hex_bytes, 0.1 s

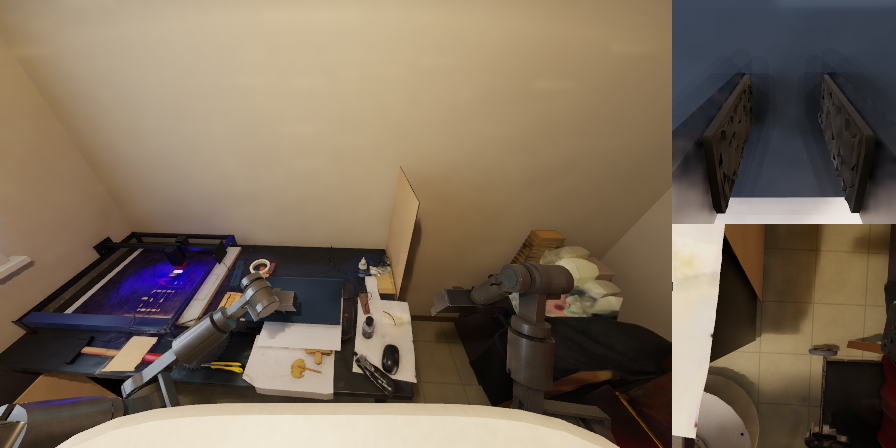R 367 647 410, 0 94 35, 100 0 -1, 94. L -216 755 491, 2 94 35, 100 0 -5, 29. Base. Camera 828, 0 58 81, 100 0 0

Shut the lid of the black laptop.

8008008008008008000097FB80280D7F97FE7FFB3B800800800
